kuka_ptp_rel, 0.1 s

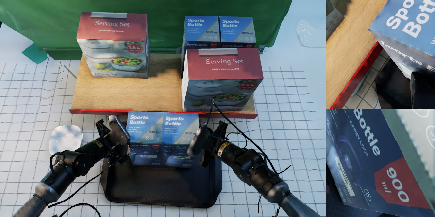R joints 34 69 -42 0 21 -37, 282 -109 184, 59 40 -70, 79 -44 42, 0. L joints -25 66 -41 -20 24 51, 283 134 184, 59 -42 -69, -77 -56 -32, 0. Camera -2 6 964, 44 1 -90, 1 -100 0

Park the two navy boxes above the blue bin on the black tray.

R: PTP_REL {A1 -0.95, A2 -0.27, A3 0.03, A4 1.01, A5 0.81, A6 -1.69}
L: PTP_REL {A1 0.89, A2 -0.26, A3 0.13, A4 -0.33, A5 0.21, A6 1.04}
